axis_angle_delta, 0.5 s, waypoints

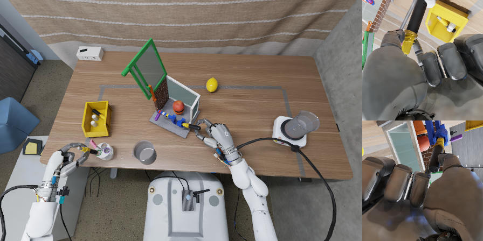R 462 -48 111, 41 81 -42, -88 23 -42, 16, tips -51 -149 234, -50 -175 235, -26 -143 137, -5 -145 133, 14 -152 126. L 345 405 146, 55 -67 -51, 77 64 -1, 17, tips -57 156 215, -57 184 217, -29 154 120, -8 155 117, 11 162 110. Camera 146 2 863, 42 2 -91, 2 -100 -2

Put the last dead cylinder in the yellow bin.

right position: 0.4 0.7 -0.4; rotation: -0.08 -0.03 -1.00 0.4; gripper: 1.0; thumb: 0.0 0.0 0.0; little: 0.0 0.0 0.0
left position: 3.1 1.3 2.2; rotation: -0.29 0.84 0.46 4.2; gripper: 0.9; thumb: 0.0 0.0 0.0; index: 0.0 0.0 0.0; middle: 0.0 0.0 0.0
